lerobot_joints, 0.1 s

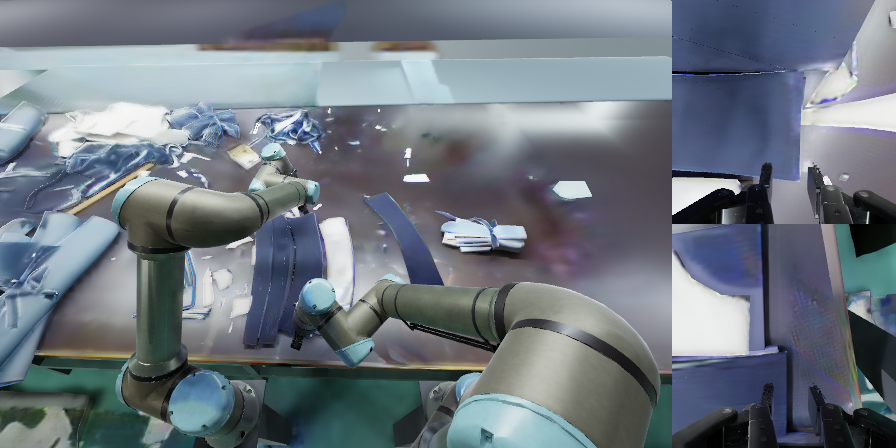R joints 134 -85 136 -154 -83 -27, 201 124 63, 8 24 -97, -95 30 0, 31. L joints 72 -53 85 -131 -103 54, 715 152 67, 8 -25 -96, 95 31 0, 31. Camera -93 1 915, 65 2 -76, 1 -100 -2
{"right_j1.pos": 134.2, "right_j2.pos": -85.4, "right_j3.pos": 136.0, "right_j4.pos": -154.4, "right_j5.pos": -83.5, "right_j6.pos": -26.9, "right_grip.pos": 36, "left_j1.pos": 72.3, "left_j2.pos": -52.8, "left_j3.pos": 84.9, "left_j4.pos": -131.4, "left_j5.pos": -102.8, "left_j6.pos": 54.1, "left_grip.pos": 36}

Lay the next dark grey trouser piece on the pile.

{"right_j1.pos": 133.8, "right_j2.pos": -84.1, "right_j3.pos": 136.7, "right_j4.pos": -156.3, "right_j5.pos": -83.4, "right_j6.pos": -27.3, "right_grip.pos": 35, "left_j1.pos": 72.4, "left_j2.pos": -51.7, "left_j3.pos": 85.0, "left_j4.pos": -132.1, "left_j5.pos": -102.8, "left_j6.pos": 54.2, "left_grip.pos": 35}
